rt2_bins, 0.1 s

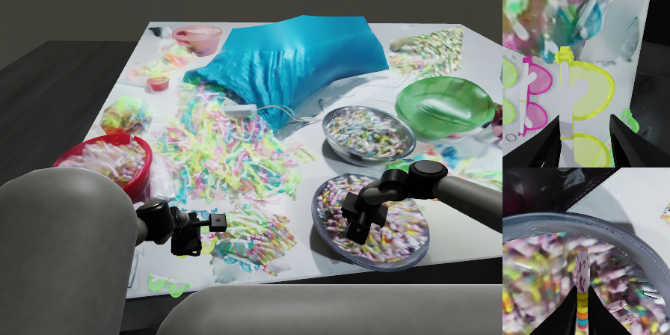R 419 -226 154, -7 5 -100, 51 86 1, 9. L 387 209 110, 4 -17 -98, -98 -18 0, 39. Base. Camera 61 58 757, 70 0 -71, 0 -100 0

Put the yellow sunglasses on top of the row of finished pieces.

0 128 128 128 128 128 128 247 128 128 129 128 128 128 161 128 128 128
